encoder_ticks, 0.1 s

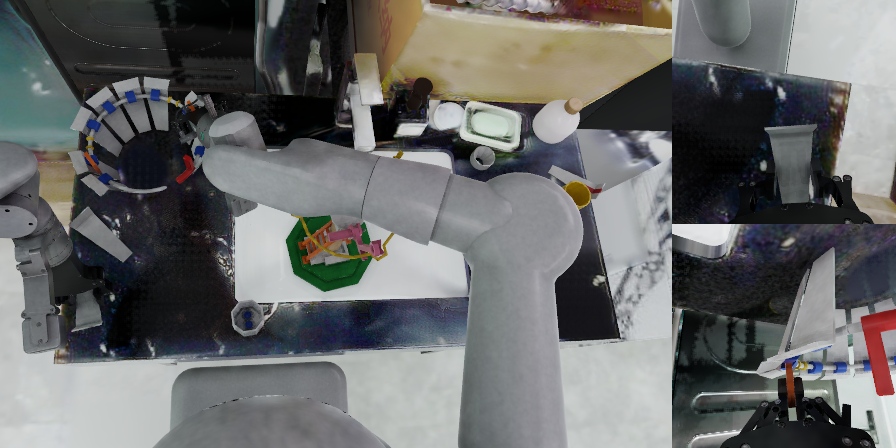R joints 90 10 -103 -76 -57 -23 41, 573 113 120, 61 33 -72, -48 88 -1, 6. L joints -109 57 134 -101 -6 -44 -68, 283 279 37, -33 -7 -94, -21 98 0, 32. Camera 138 10 881, 30 -15 -94, -5 -99 15
3074,2160,879,1178,1396,1781,2518,6,804,2696,3572,894,1982,1542,1278,32

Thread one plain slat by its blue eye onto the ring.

3108,2198,920,1080,1476,1818,2662,0,766,2756,3572,889,1920,1543,1278,0
